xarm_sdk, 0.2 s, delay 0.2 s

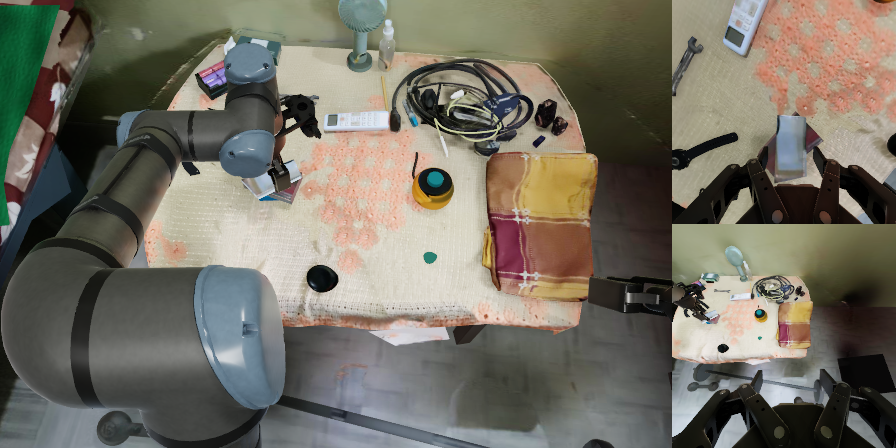R 374 -304 405, 46 1 -89, 2 -100 0, 88. L 695 188 60, 0 0 -100, -84 -54 0, 72. Camera 149 11 948, 45 4 -89, 9 -100 0
right.set_servo_cartesian([374.2, -304.4, 404.7, 179.9, -27.2, 1.0])
right.set_gripper_position(850)
left.set_servo_cartesian([695.4, 188.1, 60.1, 180.0, -0.3, -57.1])
left.set_gripper_position(696)

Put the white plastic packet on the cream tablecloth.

left.set_servo_cartesian([695.5, 188.1, 54.1, 179.9, -0.2, -57.3])
left.set_gripper_position(691)
